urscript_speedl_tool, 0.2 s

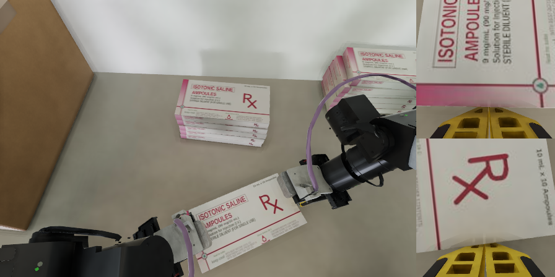R 167 482 120, -51 85 -15, -29 0 96, 0. L -61 474 27, 53 81 24, 42 0 -91, 0. Camera 560, -3 88 47, 100 4 0

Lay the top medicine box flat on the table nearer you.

speedl(in_tool([-0.027, -0.056, 0.070, 0.06, -0.01, -0.08]), a=5) # right
rq_move(255) # right
speedl(in_tool([-0.076, 0.106, 0.040, -0.02, -0.08, -0.05]), a=5) # left
rq_move(255) # left
